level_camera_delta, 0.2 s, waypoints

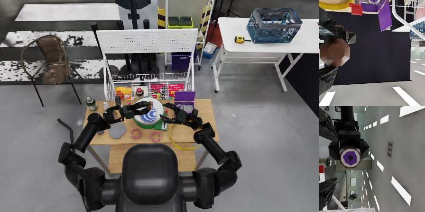R 16 1039 649, -93 -30 24, 25 -1 97, 72. L -47 1012 659, 96 -4 29, -4 -100 -2, 52. Camera 1361, 1 84 55, 100 -1 0

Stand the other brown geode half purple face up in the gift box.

R497499498503499505501 L499501499499500498489
